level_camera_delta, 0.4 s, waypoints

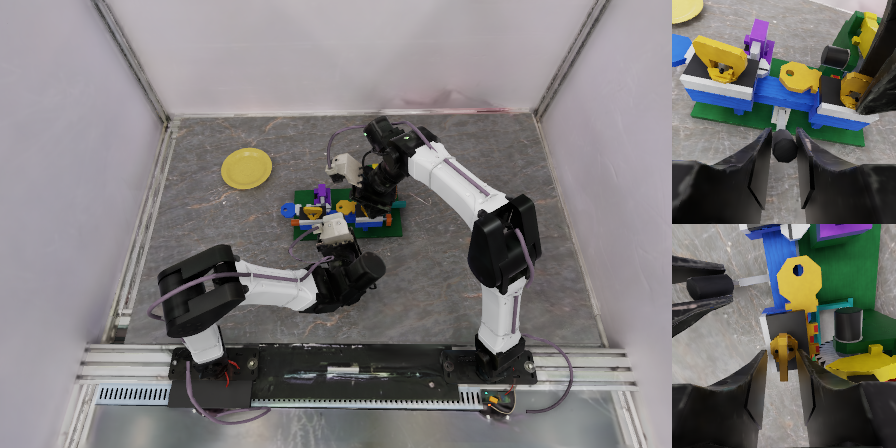R 55 827 495, -48 88 1, 12 6 99, 30. L -13 854 439, -9 22 97, 97 -21 13, 23. Camera 962, -3 88 48, 100 3 0

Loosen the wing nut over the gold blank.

R498492501504498502499 L500500500500500500497
